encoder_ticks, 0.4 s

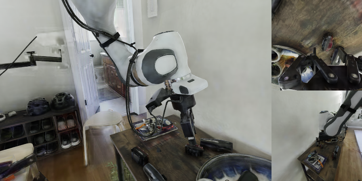R joints 14 34 -16 -114 -8 158 53, 649 -43 71, 16 -20 -97, 71 70 -2, 59. Camera 296 -387 404, 39 86 -32, 90 -44 -7
2203,2439,1868,752,1955,3841,2653,59

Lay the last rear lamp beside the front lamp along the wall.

2161,2499,1902,784,1964,3890,2608,60
